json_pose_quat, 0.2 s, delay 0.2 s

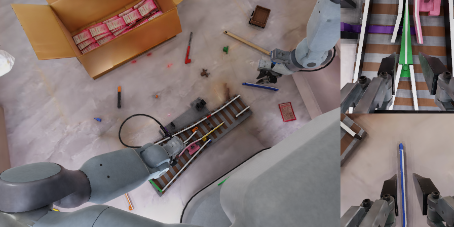R 285 -356 63, 18 19 -96, 73 -69 0, 21. L 223 139 70, 2 -26 -97, -99 -11 1, 29. Camera 151 199 1089, 21 -14 -97, -55 -84 0
{"right": {"position": [0.285, -0.356, 0.063], "rotation": [0.052, -0.910, -0.392, -0.123], "gripper": 0.021}, "left": {"position": [0.223, 0.139, 0.070], "rotation": [0.090, 0.738, -0.662, 0.096], "gripper": 0.029}}

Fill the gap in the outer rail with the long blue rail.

{"right": {"position": [0.282, -0.354, 0.046], "rotation": [0.047, -0.911, -0.390, -0.124], "gripper": 0.022}, "left": {"rotation": [0.089, 0.738, -0.663, 0.095]}}
